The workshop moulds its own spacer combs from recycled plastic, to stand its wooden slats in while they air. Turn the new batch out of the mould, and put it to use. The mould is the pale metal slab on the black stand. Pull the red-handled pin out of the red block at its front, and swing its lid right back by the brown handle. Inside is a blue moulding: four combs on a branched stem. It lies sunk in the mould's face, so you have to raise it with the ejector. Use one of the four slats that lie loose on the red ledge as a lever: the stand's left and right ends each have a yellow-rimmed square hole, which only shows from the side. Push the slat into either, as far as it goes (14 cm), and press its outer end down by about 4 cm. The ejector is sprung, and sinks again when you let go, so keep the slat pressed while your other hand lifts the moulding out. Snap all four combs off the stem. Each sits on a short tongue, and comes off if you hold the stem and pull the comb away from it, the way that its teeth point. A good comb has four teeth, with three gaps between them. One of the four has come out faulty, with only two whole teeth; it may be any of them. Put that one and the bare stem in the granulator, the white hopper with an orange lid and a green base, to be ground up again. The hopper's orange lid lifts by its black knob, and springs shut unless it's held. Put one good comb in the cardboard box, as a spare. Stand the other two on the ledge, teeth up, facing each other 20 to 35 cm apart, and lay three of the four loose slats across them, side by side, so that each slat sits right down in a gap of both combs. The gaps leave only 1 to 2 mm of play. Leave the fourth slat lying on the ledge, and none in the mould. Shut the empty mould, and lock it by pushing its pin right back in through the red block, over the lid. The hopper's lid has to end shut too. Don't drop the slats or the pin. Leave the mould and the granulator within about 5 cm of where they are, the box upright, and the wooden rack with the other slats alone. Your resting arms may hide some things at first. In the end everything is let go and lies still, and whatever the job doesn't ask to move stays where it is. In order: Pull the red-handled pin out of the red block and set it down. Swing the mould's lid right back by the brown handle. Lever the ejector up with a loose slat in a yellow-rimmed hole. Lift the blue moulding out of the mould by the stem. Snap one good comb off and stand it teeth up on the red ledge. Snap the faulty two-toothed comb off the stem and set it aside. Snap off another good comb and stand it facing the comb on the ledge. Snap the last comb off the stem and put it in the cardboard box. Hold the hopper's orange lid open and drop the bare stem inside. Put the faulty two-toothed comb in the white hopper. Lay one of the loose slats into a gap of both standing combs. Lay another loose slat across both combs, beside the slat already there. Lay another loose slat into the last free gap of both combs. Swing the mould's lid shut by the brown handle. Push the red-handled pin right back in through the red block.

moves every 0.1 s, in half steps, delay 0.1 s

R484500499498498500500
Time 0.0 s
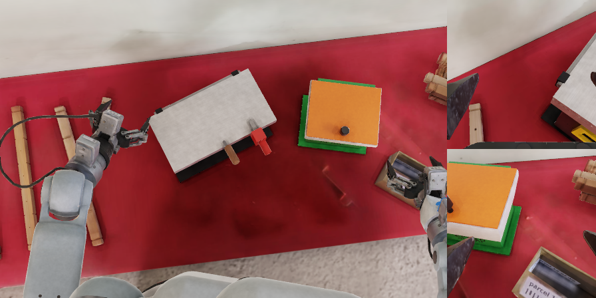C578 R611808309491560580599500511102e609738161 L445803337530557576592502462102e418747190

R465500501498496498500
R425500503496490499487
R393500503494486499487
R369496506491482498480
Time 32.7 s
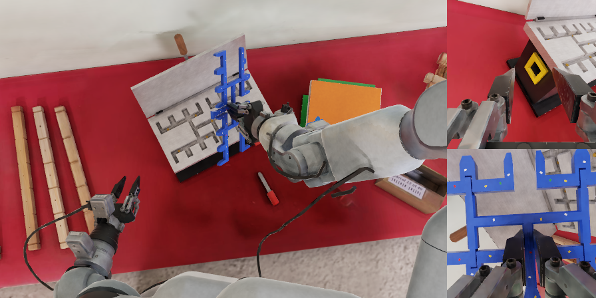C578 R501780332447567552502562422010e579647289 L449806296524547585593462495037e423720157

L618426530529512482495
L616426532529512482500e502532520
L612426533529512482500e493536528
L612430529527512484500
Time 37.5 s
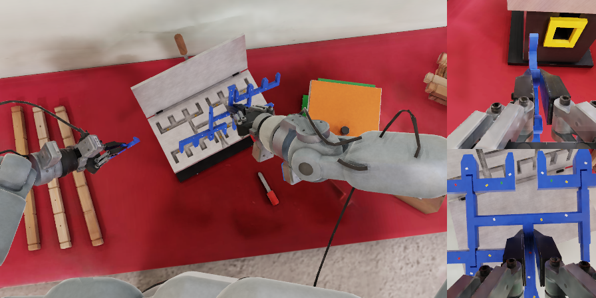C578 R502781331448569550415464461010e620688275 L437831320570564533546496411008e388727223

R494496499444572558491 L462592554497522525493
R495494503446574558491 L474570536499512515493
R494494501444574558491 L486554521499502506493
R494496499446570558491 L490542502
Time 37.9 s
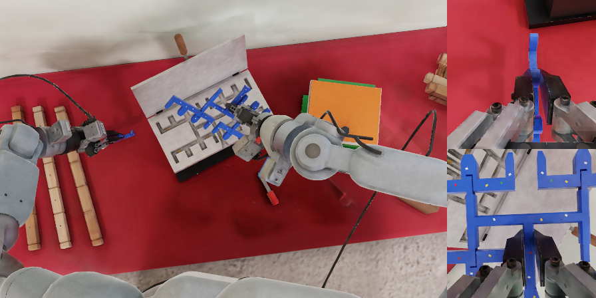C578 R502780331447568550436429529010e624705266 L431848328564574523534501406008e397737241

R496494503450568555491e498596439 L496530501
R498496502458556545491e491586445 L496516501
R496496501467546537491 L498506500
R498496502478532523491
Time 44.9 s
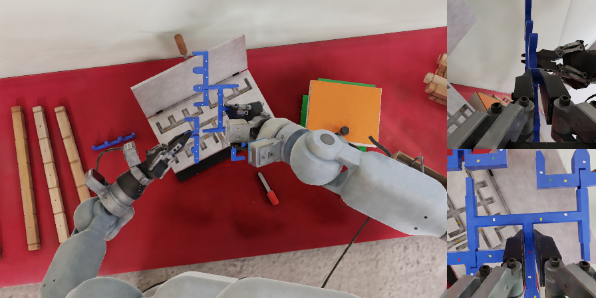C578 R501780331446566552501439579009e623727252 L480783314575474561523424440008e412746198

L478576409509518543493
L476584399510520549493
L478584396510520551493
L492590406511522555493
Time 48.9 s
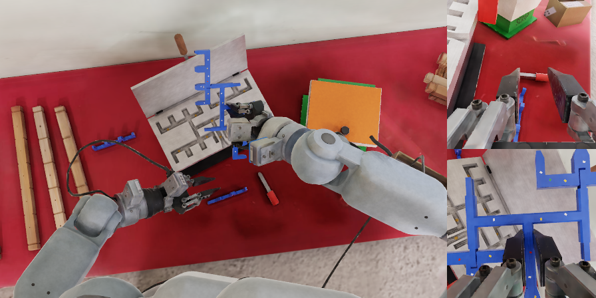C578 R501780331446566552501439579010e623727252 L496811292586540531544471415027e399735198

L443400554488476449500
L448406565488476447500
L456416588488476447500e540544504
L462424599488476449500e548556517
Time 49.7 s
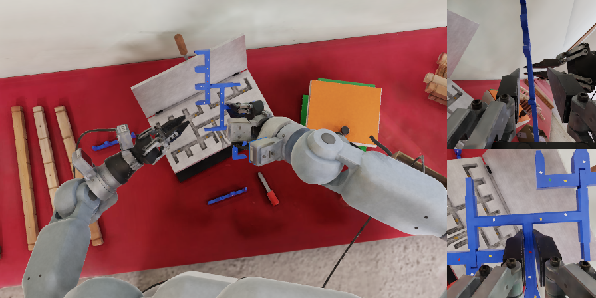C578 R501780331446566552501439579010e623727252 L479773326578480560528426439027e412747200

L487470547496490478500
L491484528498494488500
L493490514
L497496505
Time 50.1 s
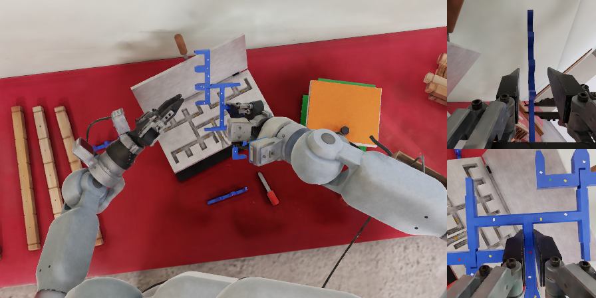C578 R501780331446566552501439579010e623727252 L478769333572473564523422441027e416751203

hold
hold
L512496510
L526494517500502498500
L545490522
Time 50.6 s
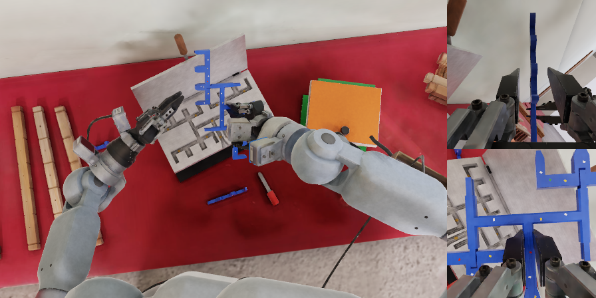C578 R501780331446566552501439579010e623727252 L479768335572473564523422442027e417752204

L550492527502502498500
L545490520
L532494516502502498500
L516496507500502498473
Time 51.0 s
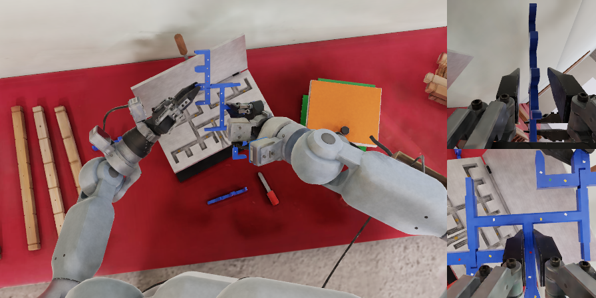C578 R501780331446566552501439579010e623727252 L487767339572472563521422441027e421755209

L507500503500500500473
L502502500500500500483
L502500498500500500493
L500500498500500500493
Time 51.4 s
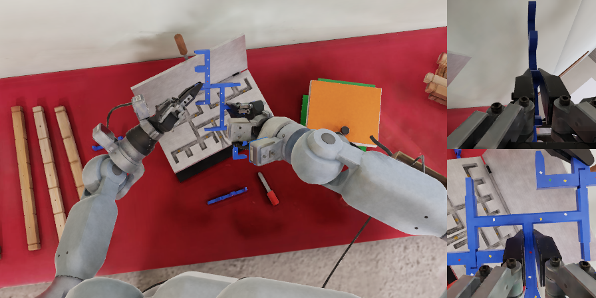C578 R501780331446566552501439579010e623727252 L488766340572471563520422441008e421755209

L500500498500500500493
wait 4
L489500498
L479498496
L463492499
R505502503 L450488504
R509504506 L441492501501500506493
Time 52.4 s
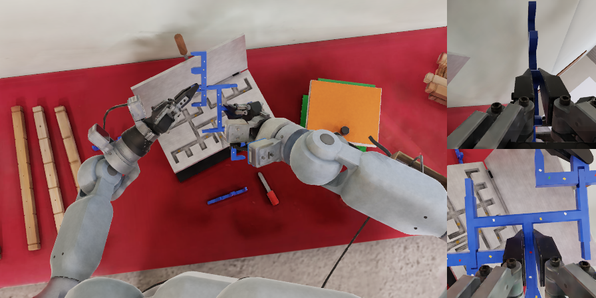C578 R499779330445566551500439579010e623727252 L485765339573471562519422441008e419754209

R511506506 L440496497502500510493
L450530461505508524493
L453556426507514535493
L443578409507516544493
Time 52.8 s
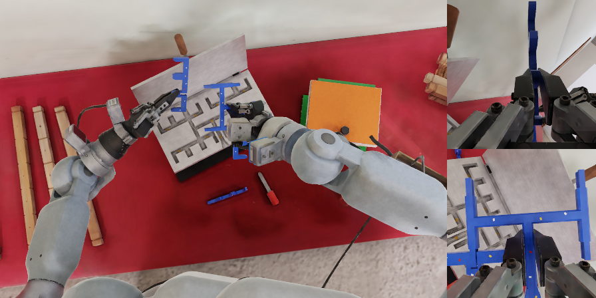C578 R501780331446566552501439579010e623727252 L474769331580481557528429436008e409747207

L441582399509518545493
L441586397509518547493
L441590399508518549493
L444594403508520549493
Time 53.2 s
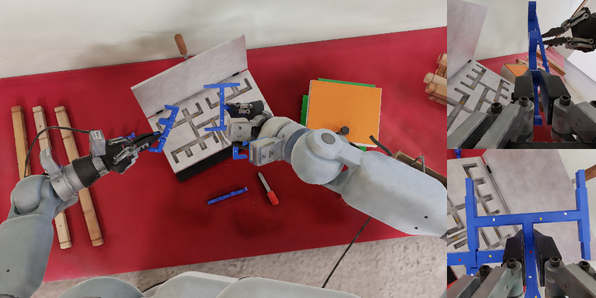C578 R501780331446566552501439579010e623727252 L462787311589507544541446426008e397734201

L449594408510520549493
L450602414509518547493
L453606418509518547493
L456612423509520547493
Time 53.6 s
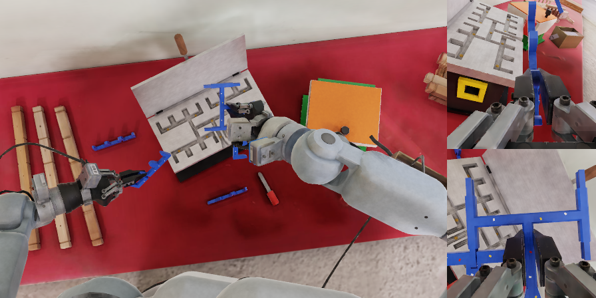C578 R501780331446566552501439579009e623727252 L452808293587536533545469416008e391725198

L461614426507520547493
L464618432509518547493
L466616431509520545493
L474604440507516537493
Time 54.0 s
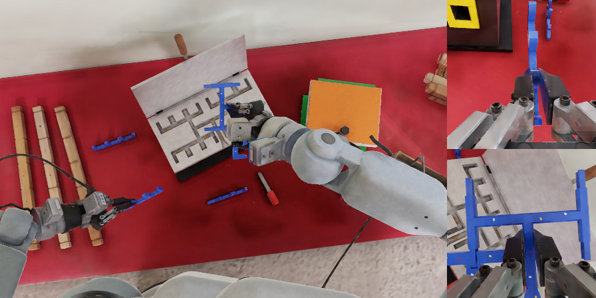C578 R501780331446566552501439579009e623727252 L444830280575561526540488409008e390722196

L478594449507512533493e515516485
L487574466502508520493
L497556484500502508493
L496540503
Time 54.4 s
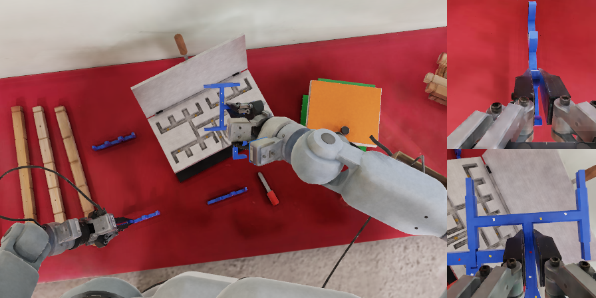C578 R501780331446566552501439579009e623727252 L440849271563574522534499406008e393725194

L500530502
L499518504
L499506504
hold
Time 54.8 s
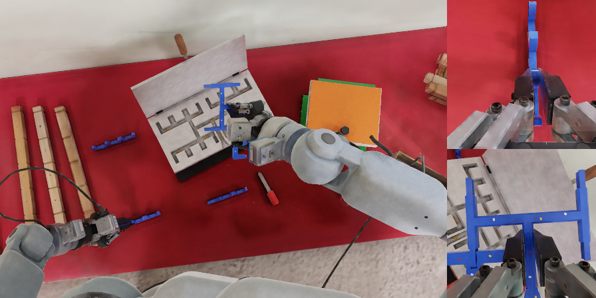C578 R501780331446566552501439579009e623727252 L441853271563574522534499406008e394728196

hold
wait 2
L498500502502500500521
L498500502502500500521
L498502500500500500517
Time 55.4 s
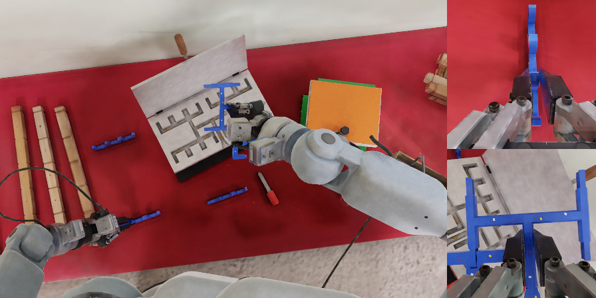C578 R501780331446566552501439579009e623727252 L441853271563574523534500406016e394728196

L500502500500500500506
hold
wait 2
L498484498
L495466497
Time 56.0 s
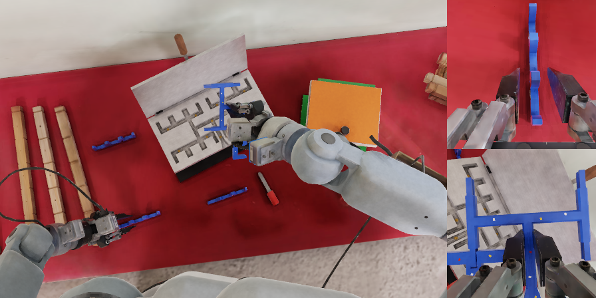C578 R501780331446566552501439579010e623727252 L441852271563574523534500406027e394727195

L496440503497500496500
L506424509494498491500
L532412537486494478500
L556408556477490468500
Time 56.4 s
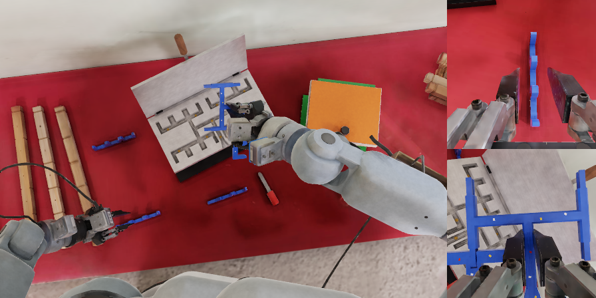C578 R501780331446566552501439579010e623727252 L442840273567571521536494407027e390722195

L565404579479488463500
L567404583478486462500
L567406581476486462500
L568406578476486460500
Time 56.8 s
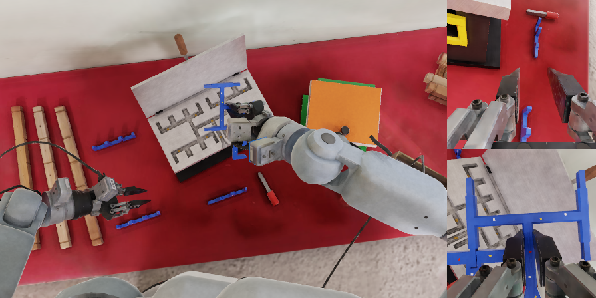C578 R501780331446566552501439579010e623727252 L456820287583553517540466415027e390725202

L569404580476486460500
L570406578476486460500
L568406576478486460500
L567410572478486462500
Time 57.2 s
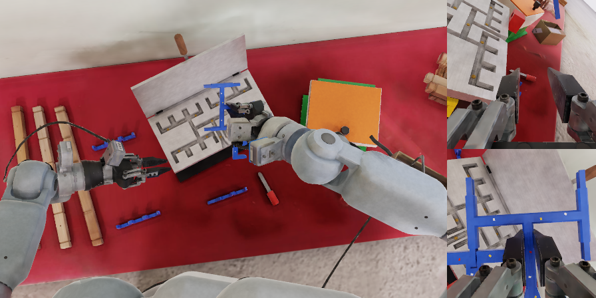C578 R501780331446566552501439579010e623727252 L470800303593530519534440428027e394733210

L557424562479488467500
L549436552484492473500
L533456534490494482500e508512519
L521472522494496489500e497500515
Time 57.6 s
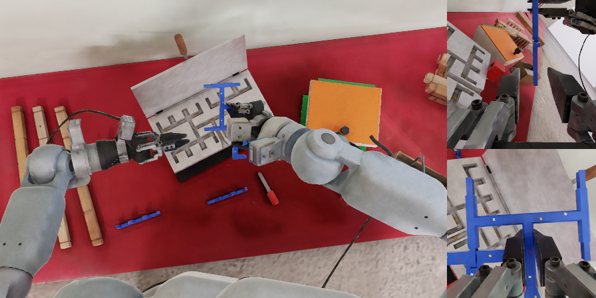C578 R501780331446566552501439579010e623727252 L482784316596510525523423440027e399740214

L509490506
L504496501
hold
hold
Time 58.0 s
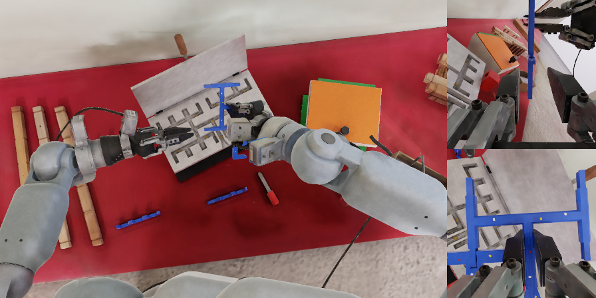C578 R501780331446566552501439579010e623727252 L483783317596509525522422441027e399741216

L517502503
L534504508500502498500
L551502508
L558506513502504498500
L551504508e511512526
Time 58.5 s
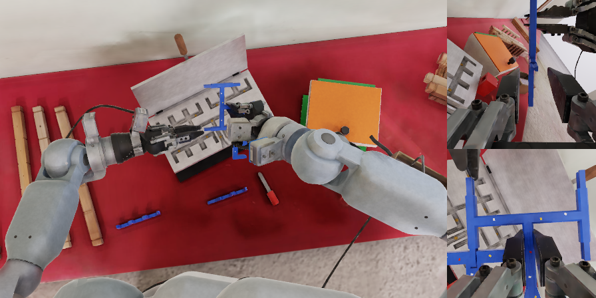C578 R501780331446566552501439579010e623727252 L492784318597508524521422441027e402743218

L536504509500502498500e505506524
L517504503500502498473
L507500503500500498473
L500500500500500500483
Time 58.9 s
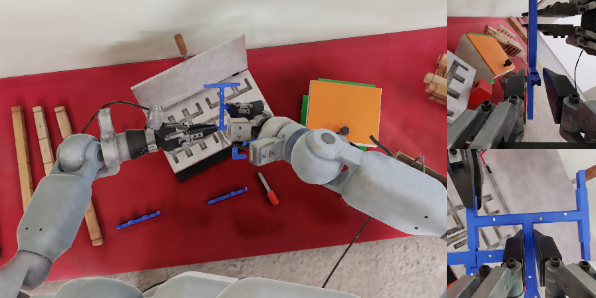C578 R501780331446566552501439579010e623727252 L496784319597507522519422441013e403745222

L500500500500500500493
L500500500500500500493
L500500500500500500493
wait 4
R500500500500500500515
R500500500500500500515
R500500500500500500512
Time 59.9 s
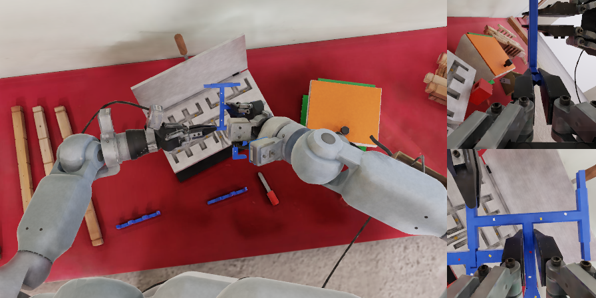C578 R501780331446566552501439579016e623727252 L496784320597507523519422441008e403745222

hold
hold
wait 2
R510488490
R520474480
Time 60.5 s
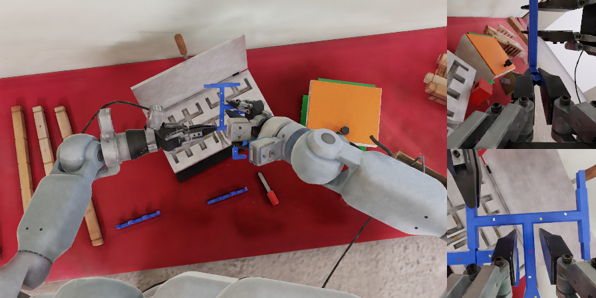C578 R502779331446566552501439579023e625726250 L496784320597507523519422441008e403745222

R531476469498498502500
R535484460
R545516450499496506507
R544536442500492510507
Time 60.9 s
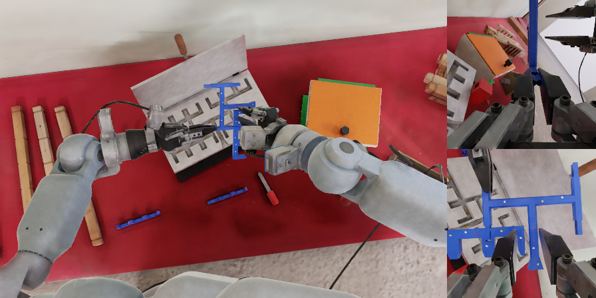C578 R509776324443564551501438579025e631723243 L496784320597507523519422441008e403745222

R540542453497494505507
R524528467496496503500
R509510484
R505508493
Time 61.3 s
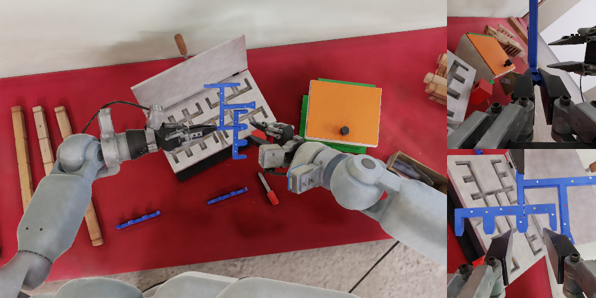C578 R515782317440563549500439579031e637721234 L496784320597507523519422441008e403745222

R497502496
R497502496
R499504496
R499504496
R499504496
R499502496
R499502496
R499502496
R500502498
hold
Re497508495
Re497508495
hold
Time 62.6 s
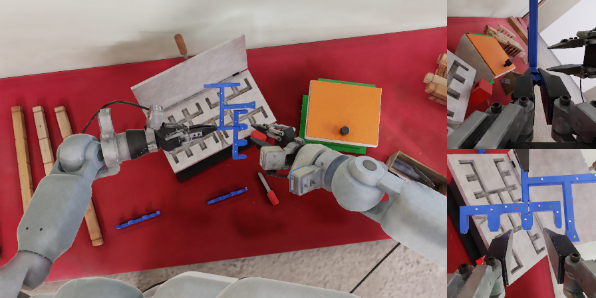C578 R515782317440563548500440580031e637721233 L496784320597507523519422441008e403745222

hold
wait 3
R491510506
R484518511
R479526516
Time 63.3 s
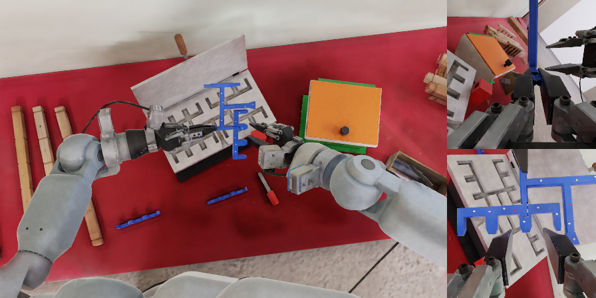C578 R513783318439563548500439579031e635723235 L496784320597507523519422441008e403745222

R477532519500500500500
R479528516
R484524511
R493512505500500500468
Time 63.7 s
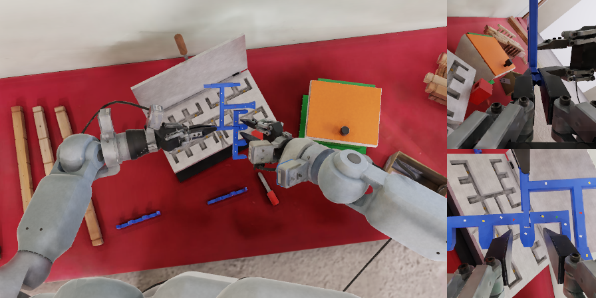C578 R509788322439563548500439579031e632726238 L496784320597507523519422441008e403745222

R500506500500500500468
R502504500500500500480
R502504500500500500487
R502502500500500500487
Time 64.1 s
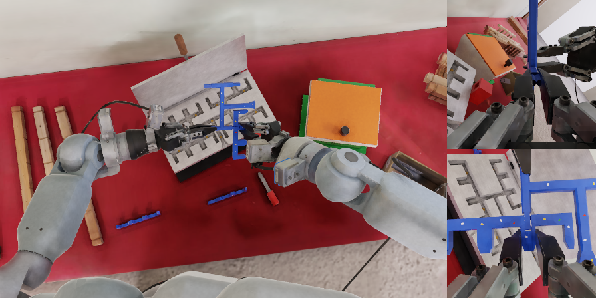C578 R508788322439563548500439579014e631727238 L496784320597507523519422441008e403745222

R502502500500500500487
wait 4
R513504502
R523506502
R537504501
R547504501 L496502503
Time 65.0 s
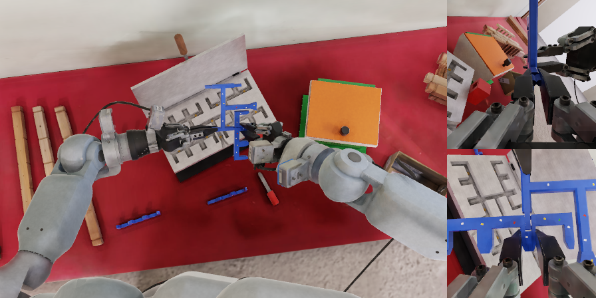C578 R510788321437562548500439579014e633725236 L497784319597506522518422441008e403745222

R563498490500498492490 L495502505
R571490476504494487490 L493504505
R589494476512480467490
R611510476516466448490
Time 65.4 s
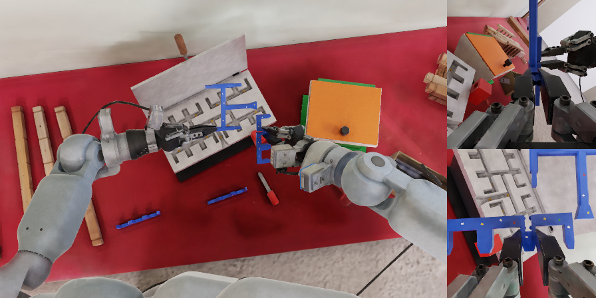C578 R526789317443569546486437577014e640716230 L496784319597506522519422441008e403745222

R625514483517466442490
R627518483517470442490e527452470
R624524480508496460490e522468449
R626530479504522477490
